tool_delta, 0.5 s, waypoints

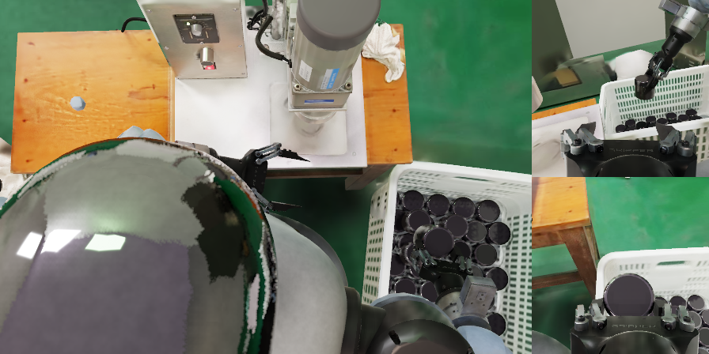R 333 1022 36, 7 78 62, 99 4 -16, 63. L 68 928 135, 92 39 -9, -18 19 -97, 83. Camera 1461, 0 99 16, 100 0 0

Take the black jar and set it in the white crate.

R402630583487490509482 L486482437519502485501
